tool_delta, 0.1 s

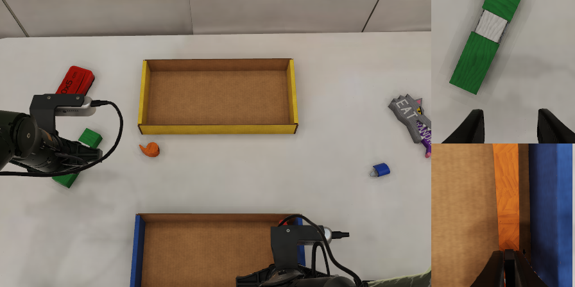R 107 808 96, 12 96 26, 99 -12 -1, 6. L -281 730 281, 0 98 18, 100 0 -1, 36. Camera 857, -2 92 40, 100 2 0

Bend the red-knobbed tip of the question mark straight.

R500500500500500500515 L500500500500500500501
